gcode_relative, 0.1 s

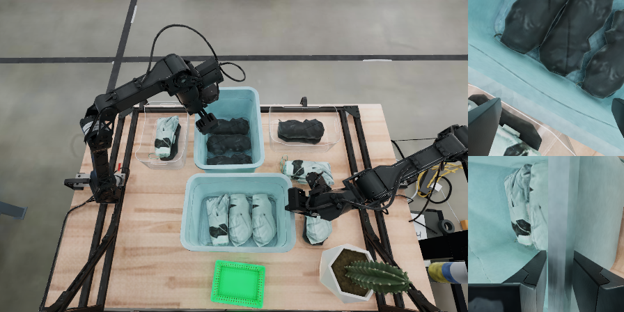R -88 -149 174, 3 68 -73, -2 -73 -68, 16. L 205 126 206, 7 -11 -99, -84 -55 1, 80. Camera -260 7 934, 41 1 -91, 0 -100 -1

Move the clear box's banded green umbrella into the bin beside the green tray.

T1 G91 G1 X0.0 Y0.0 Z0.0 A0.0 B0.0 C0.0 S0.0
T2 G91 G1 X0.9 Y5.3 Z0.1 A0.3 B0.4 C1.8 S79.9
